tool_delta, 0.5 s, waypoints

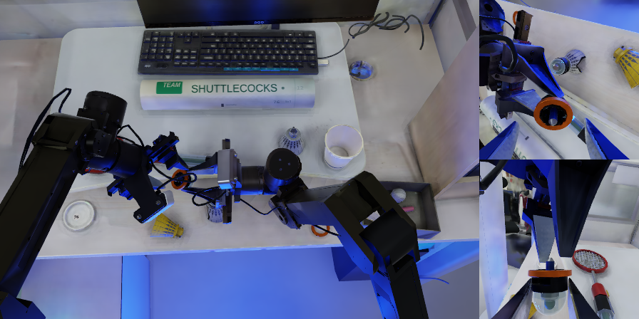R -104 766 322, -100 -8 -4, -3 -10 99, 32. L -130 736 321, 58 81 9, -75 58 -32, 63. Camera 909, 0 90 43, 100 1 0

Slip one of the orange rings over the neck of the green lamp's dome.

R498502498500500500468 L503500488500501500501
